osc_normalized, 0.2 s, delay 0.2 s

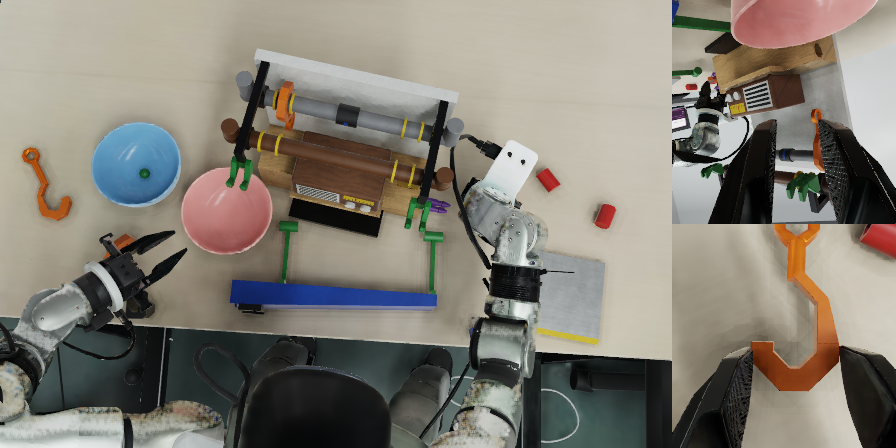R 392 -197 31, 44 -22 -87, -42 -91 2, 47. L 232 230 143, 68 -58 -45, 71 68 20, 24. Camera 77 -5 940, 26 3 -97, 13 -99 0

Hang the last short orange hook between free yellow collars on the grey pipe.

[-0.093, -0.025, 0.020, -0.008, 0.000, 0.208, 0.17, 0.000, 0.000, 0.000, 0.000, 0.000, 0.000, 0.43]
